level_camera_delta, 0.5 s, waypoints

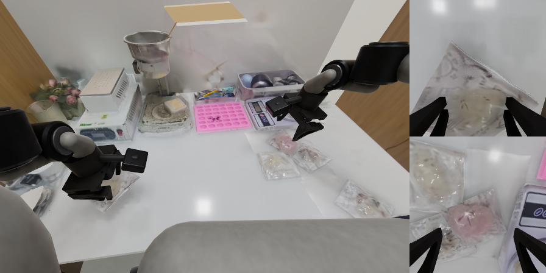R 249 343 364, -12 99 5, -27 -8 96, 81. L -221 364 184, 5 100 -1, 8 -2 -100, 57. Base. Camera 427, 0 72 69, 100 0 0

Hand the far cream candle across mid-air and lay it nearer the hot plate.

R514535502495503486503 L497547492501502505496 B500500500
